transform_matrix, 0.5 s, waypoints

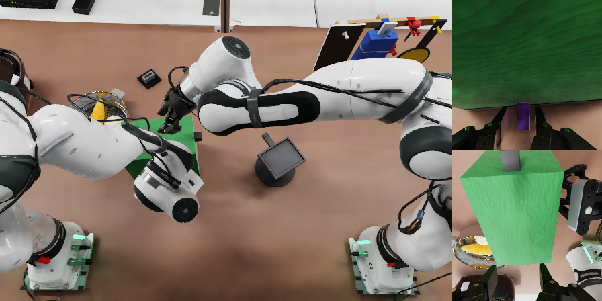R 307 183 303, -6 58 -81, -99 -11 -1, 57. L 213 199 38, 50 31 -81, 10 -95 -29, 37. Camera -151 -7 1105, 42 0 -91, 2 -100 1
right matrix: 0.093 -0.994 -0.056 0.307 -0.809 -0.108 0.577 0.183 -0.580 -0.009 -0.815 0.303; gripper: 0.057
left matrix: 0.861 0.104 0.498 0.213 -0.062 -0.950 0.306 0.199 0.505 -0.294 -0.812 0.038; gripper: 0.037

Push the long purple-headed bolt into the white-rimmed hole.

right matrix: 0.094 -0.993 -0.072 0.309 -0.816 -0.118 0.566 0.183 -0.570 0.005 -0.821 0.303; gripper: 0.056
left matrix: 0.868 0.110 0.485 0.173 -0.053 -0.949 0.310 0.178 0.494 -0.294 -0.818 0.109; gripper: 0.038
